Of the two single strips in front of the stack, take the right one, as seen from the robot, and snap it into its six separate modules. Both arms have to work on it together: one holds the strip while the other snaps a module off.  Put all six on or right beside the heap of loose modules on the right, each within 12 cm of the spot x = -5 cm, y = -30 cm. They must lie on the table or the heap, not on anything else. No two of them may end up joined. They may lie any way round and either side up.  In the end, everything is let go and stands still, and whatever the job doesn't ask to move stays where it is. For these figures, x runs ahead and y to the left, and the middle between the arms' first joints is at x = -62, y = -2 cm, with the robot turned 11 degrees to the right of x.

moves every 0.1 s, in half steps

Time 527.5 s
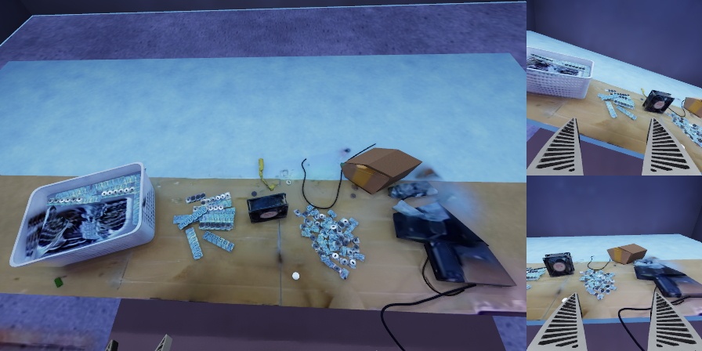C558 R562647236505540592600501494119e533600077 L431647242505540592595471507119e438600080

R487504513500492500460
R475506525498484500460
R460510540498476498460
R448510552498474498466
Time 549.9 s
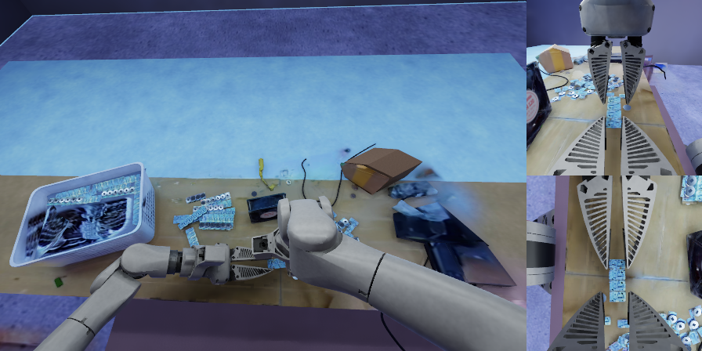C558 R511684285499600500495500600041e563576226 L497685285590542505506500400026e401602213

hold
hold
hold
R500496504
R500494506
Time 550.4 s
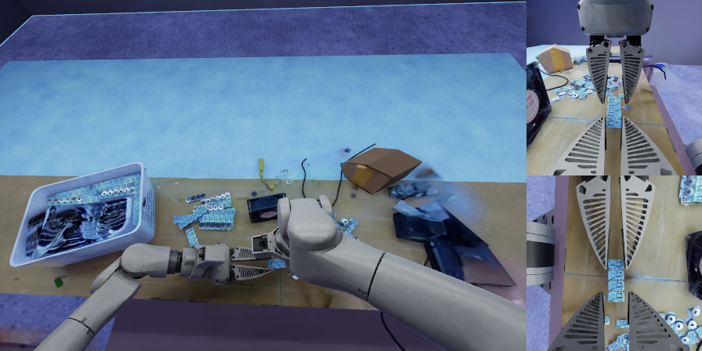C558 R510684286499600500495500600041e563576226 L497685285590542505506500400026e401602213

R500494504
hold
R502500500500500498460
R502500500500500498460
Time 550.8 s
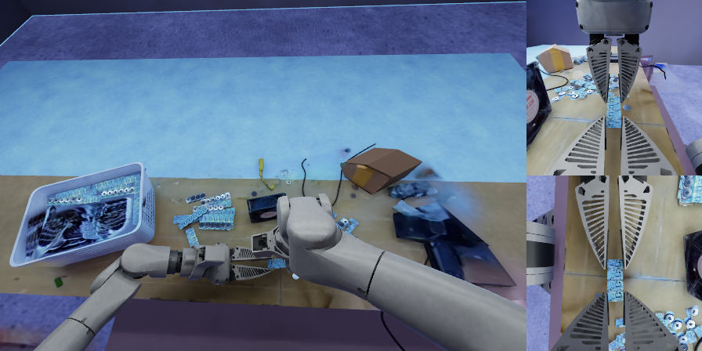C558 R510684286499600500495500600025e563576226 L497685285590542505506500400026e401602213

R500500500500500500476
R502500500500500500476
R502500500500500500476
R500500500499500514490
R500502500499500528490
R504506500498500538490
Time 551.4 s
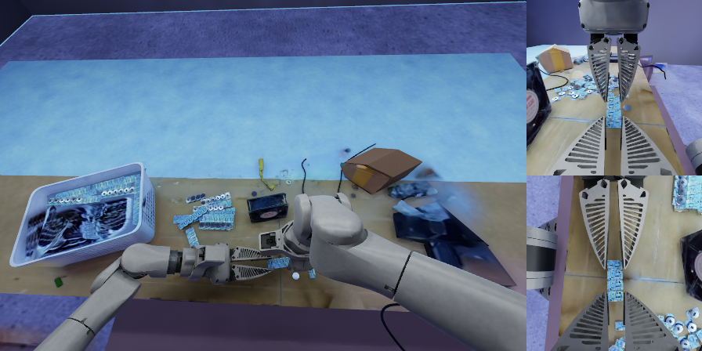C558 R510683286488599499494500600025e570577224 L497685285590542505506500400026e401602213

R504508500498500540490
R506508500498502542490
R504508498498502542490
R506508498498502542490
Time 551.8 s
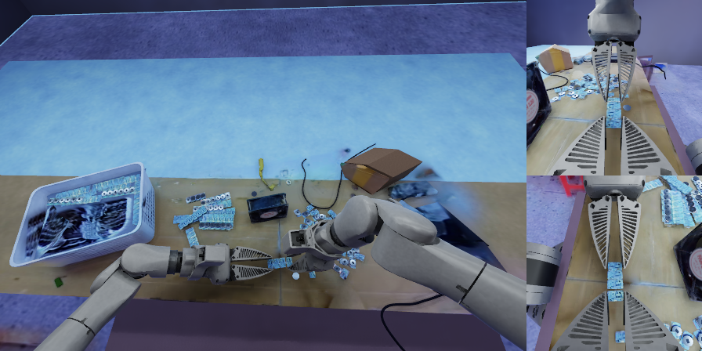C558 R511684286460592498494500600025e584583217 L497685285590542505506500400025e401602213

R508508500496502542490
R520504499497500526490
R528502497498500508490
R531498511500500494490
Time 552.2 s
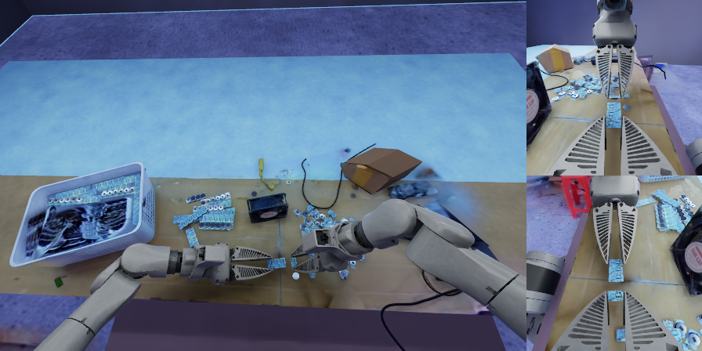C558 R514684286448585496494501600025e588588213 L497685285590542505506500400025e401602213

R535500522501500488490
R532504535503500480490
R528506537503500474490
R520506541503500472490
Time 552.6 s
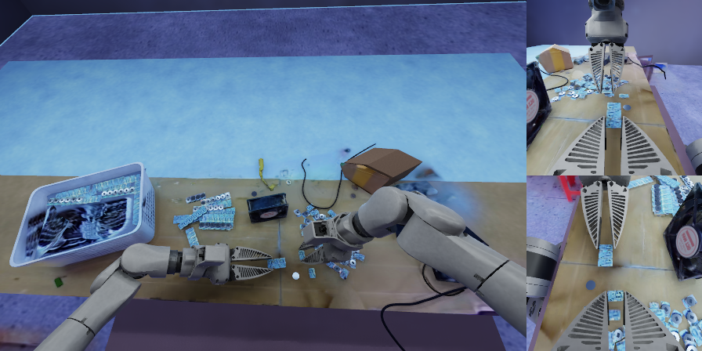C558 R521686292460592497494500600025e583586216 L497685285590542505506500400025e401602213

R518508541501500472490
R514518537501500476490
R510524534501500480490
R505524520501500488490
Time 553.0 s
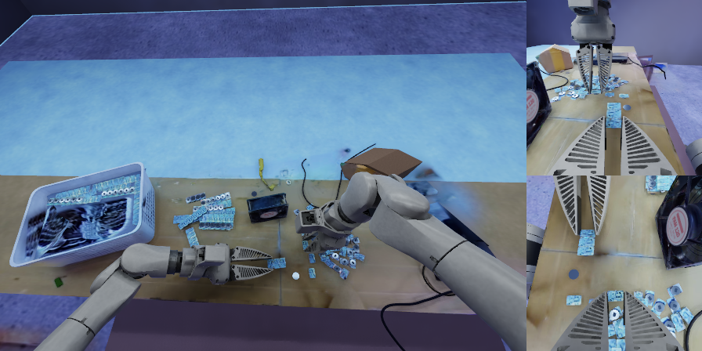C558 R524688299475597498495500600025e572586222 L497685285590542505506500400025e401602213

R500522506
R502516498
R502510498
R500506498500498500514
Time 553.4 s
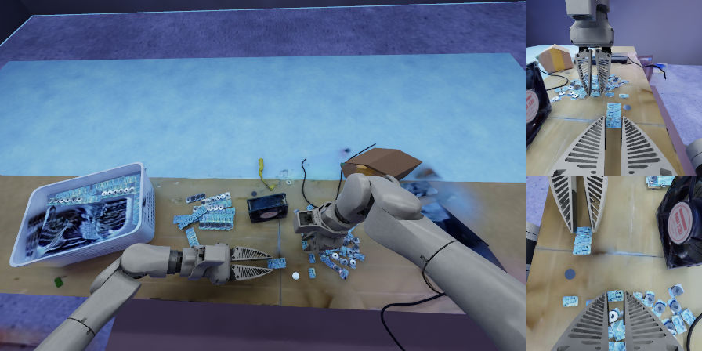C558 R524690300476597499494500600025e569586222 L497685285590542505506500400025e401602213

R502504498500498500511
R498488494500500494510
R491472488500500490500
R477460481501500484507e507444514
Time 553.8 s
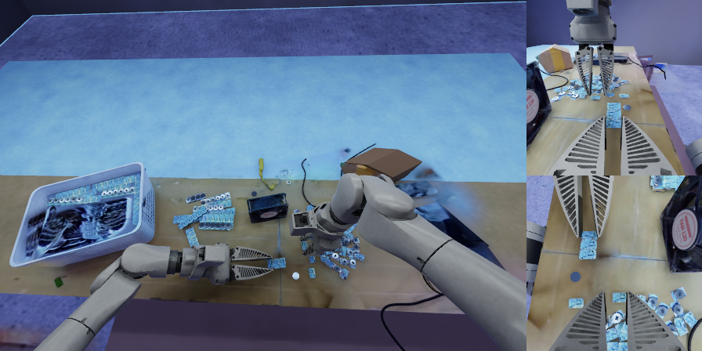C558 R522688297480598498494501600035e569584223 L497685285590542505506500400025e401602213

R469462471503502480507e497440516
R453464468503500480505
R455476468503500480500
R465488476501500486500
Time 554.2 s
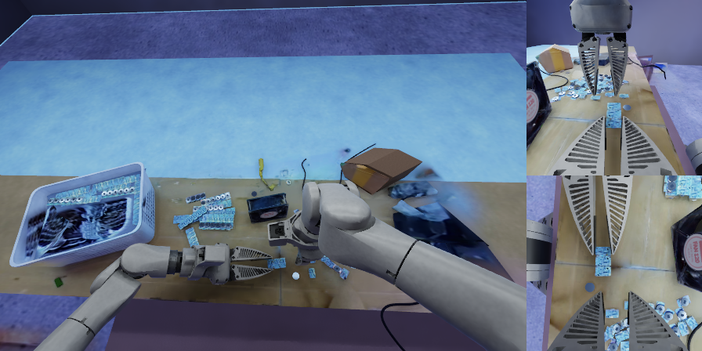C558 R515683291494600499495501600041e566576226 L497685285590542505506500400025e401602213

R469494479502500492500
R473500483502500494500
R475502483500500494500
R477502487
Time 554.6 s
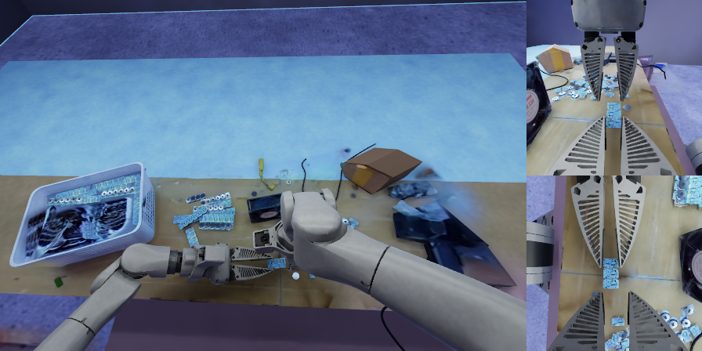C558 R511683288498600500494500600041e562575227 L497685285590542505506500400025e401602213

R483502489500502496500
R490500492
R490502494
R490504496
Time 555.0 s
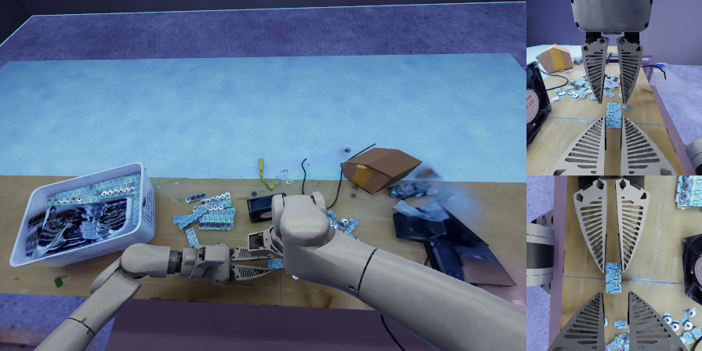C558 R509683287500600500495500600041e560575227 L497685285590542505506500400025e401602213

R488506495
R486508495
R486508495
R490506496
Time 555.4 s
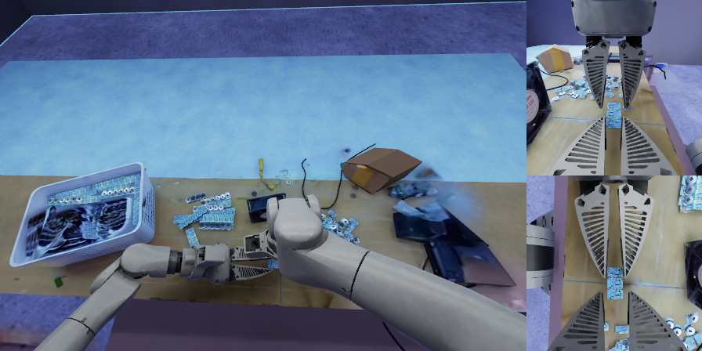C558 R507684286500600500495500600041e558576227 L497685285590542505506500400025e401602213

R496502498
hold
hold
R498500500500500500460
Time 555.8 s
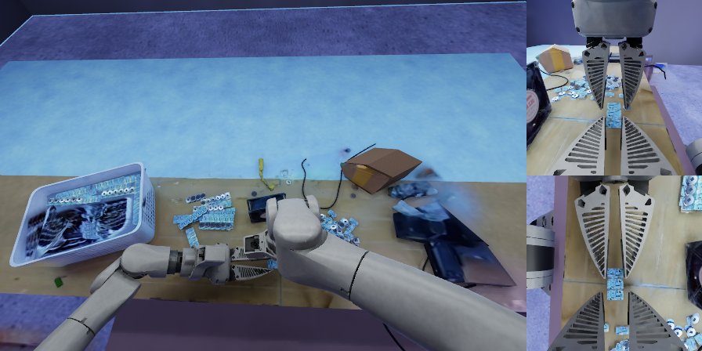C558 R507684286500600500495500600033e558576227 L497685285590542505506500400025e401602213

R498500500500500500460
R498500500500500500476
R498500498500500500476
R498500498500500500476
R498502500498500510490
R500502500499500520490
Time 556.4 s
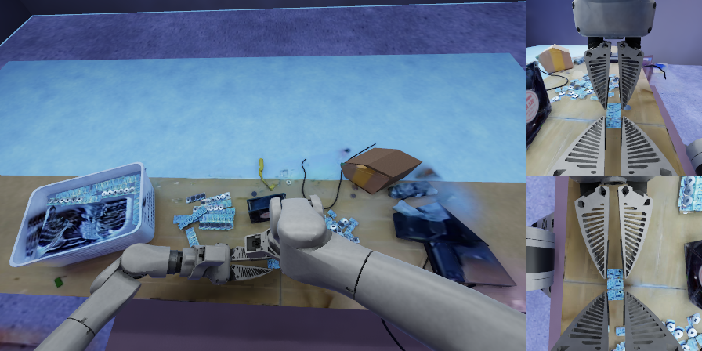C558 R507685286496600499495500600025e561576226 L497685285590542505506500400025e401602213

R500504500498500534490
R500504500498500540490
R502506500498500544490
R502506500498500544490
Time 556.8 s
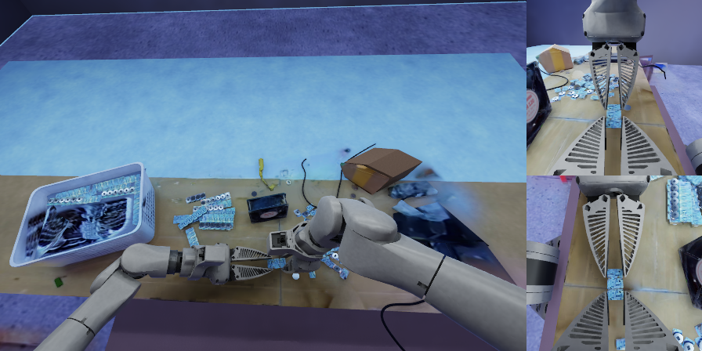C558 R507686286470595498495501600025e577581221 L497685285590542505506500400025e401602213

R504504500498500542490
R506504498498500542490
R518498499499500526490
R528496499500500510490
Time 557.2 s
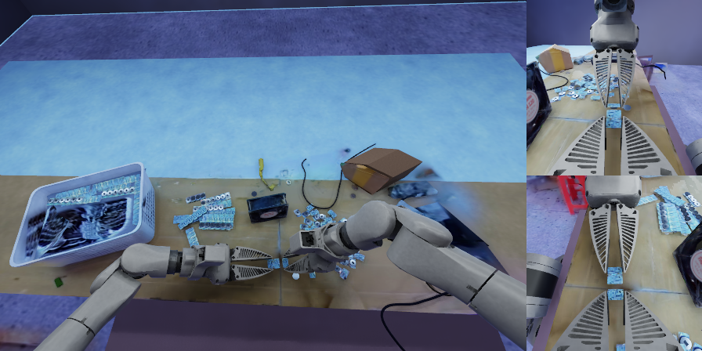C558 R508686286451587497495500600025e586587214 L497685285590542505506500400025e401602213

R536494504502498492490
R546498508501498482490
R551500514503498470490e485480517
R549504516502498462490e471478523
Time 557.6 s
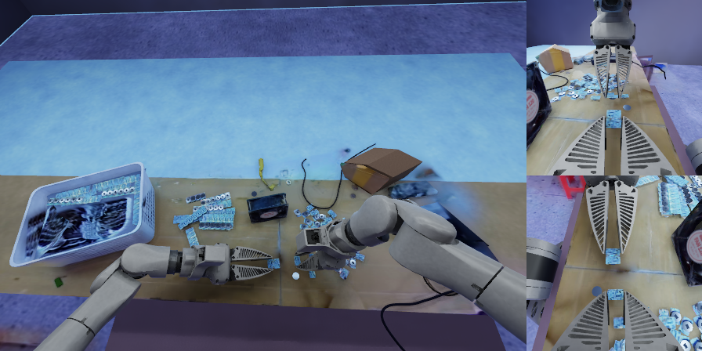C558 R517686287460592498495500600025e586585215 L497685285590542505506500400025e401602213

R535512512501498468490
R531520513503498474490
R522522509501500484490
R510516506502500494490
